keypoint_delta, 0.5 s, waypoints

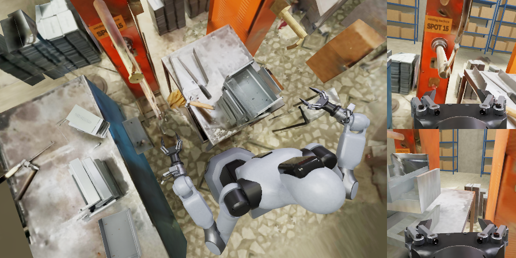R 649 1088 401, -70 27 66, 68 -1 73, 90. L -139 1090 158, -29 25 92, 93 -17 33, 81. Camera 1267, 0 99 17, 100 0 0

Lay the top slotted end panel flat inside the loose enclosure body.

L460500485403475488473512455
